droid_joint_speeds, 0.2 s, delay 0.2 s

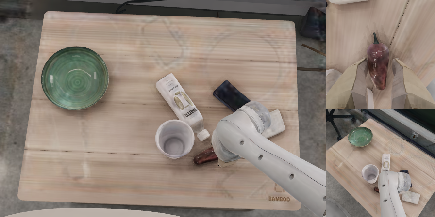R joints -39 51 62 96 -44 63 -68, 411 -218 26, -3 11 -99, -96 -27 0, 67. Camera 157 -54 1339, 28 0 -96, 0 -100 0

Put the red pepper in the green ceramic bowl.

[0.00, 0.00, 0.00, -0.01, 0.01, 0.01, -0.01, 0.94]
